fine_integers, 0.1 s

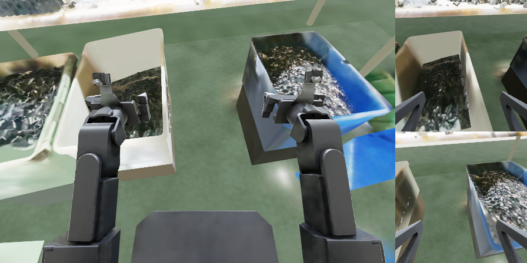R 557 -220 -7, 93 3 -38, 2 -100 -3, 99. L 550 225 0, 94 0 -35, 1 -100 1, 99. Base. Camera 220 24 381, 50 0 -87, 0 -100 -1
55684,-21972,-695,-25804,18,-17372,9920,54992,22482,-22,25780,205,17811,9911,0,0,0

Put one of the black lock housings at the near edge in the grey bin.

55684,-21977,-695,-25804,22,-17372,9984,54991,22483,-22,25780,205,17811,9911,939,-395,-165
